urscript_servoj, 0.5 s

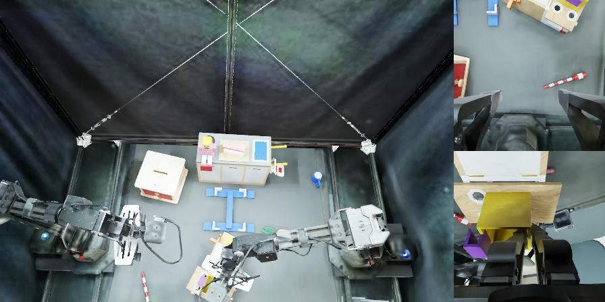R joints 7 18 -2 29 59 -68, -152 13 153, -45 22 -87, -45 -89 1, 3. L joints -12 -31 20 3 85 -12, -36 236 287, -1 -26 -97, -100 0 1, 65. Camera -214 14 1245, 44 -1 -90, 2 -100 2
servoj([0.1174, 0.3082, -0.0361, 0.5039, 1.0332, -1.1788]) # right
rq_move(243) # right
servoj([-0.2079, -0.5380, 0.3466, 0.0444, 1.4885, -0.2126]) # left
rq_move(0) # left

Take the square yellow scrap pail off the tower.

servoj([0.0784, 0.2135, -0.0234, 0.4948, 1.1260, -1.1763]) # right
rq_move(255) # right
